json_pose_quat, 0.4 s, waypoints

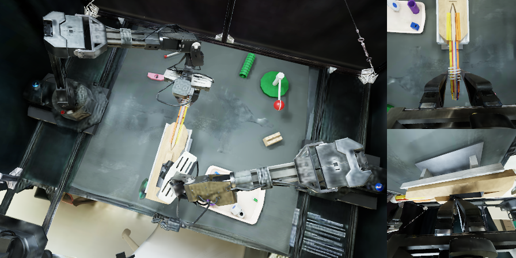R -148 68 138, 21 45 -87, -96 28 -8, 0. L 87 69 119, -52 1 -85, -2 100 3, 33. Camera -204 -40 936, 24 7 -97, 26 -97 0
{"right": {"position": [-0.148, 0.068, 0.138], "rotation": [0.226, -0.588, 0.767, 0.119], "gripper": 0.000}, "left": {"position": [0.087, 0.069, 0.119], "rotation": [0.271, 0.012, -0.963, -0.010], "gripper": 0.033}}

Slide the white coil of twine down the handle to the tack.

{"right": {"position": [-0.141, 0.065, 0.139], "rotation": [0.226, -0.588, 0.768, 0.115]}, "left": {"position": [0.073, 0.068, 0.124], "rotation": [0.271, 0.011, -0.963, -0.005], "gripper": 0.000}}
